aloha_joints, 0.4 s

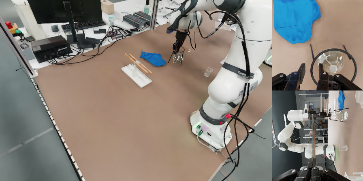R joints 7 17 -10 -138 79 81 -66, 394 -275 235, -18 98 -1, 0 -1 -100, 3. L joints -9 15 -22 -125 8 139 -47, 479 247 121, -1 -1 -100, 19 -98 0, 31. Camera -54 1136 774, 47 -45 -76, -63 -77 7
[-0.150, 0.266, -0.382, -2.188, 0.146, 2.421, -0.812, 0.35, 0.114, 0.290, -0.177, -2.405, 1.382, 1.422, -1.155, 0.03]

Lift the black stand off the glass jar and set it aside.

[-0.160, 0.264, -0.376, -2.183, 0.159, 2.412, -0.824, 0.00, 0.028, 0.333, -0.241, -2.326, 1.190, 1.288, -1.167, 0.00]
